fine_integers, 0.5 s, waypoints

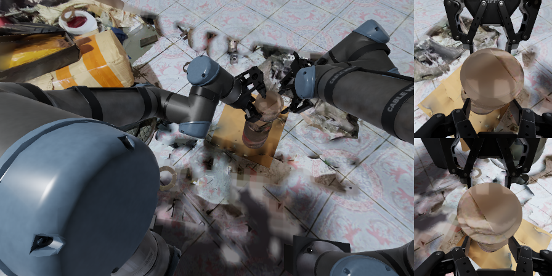R 501 -159 333, -20 53 -82, 94 34 -1, 66. L 472 -76 339, 19 -53 -83, -94 -35 1, 66. Camera 78 1 1002, 37 11 -92, 13 -99 -7
50089,-15944,33288,-14959,-21356,-4551,6596,47211,-7592,33878,22359,-15409,6845,6570

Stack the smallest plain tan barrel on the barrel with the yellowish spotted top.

51575,-14824,31479,-14875,-21293,-4660,6521,48932,-7222,32012,22254,-15400,6963,6521
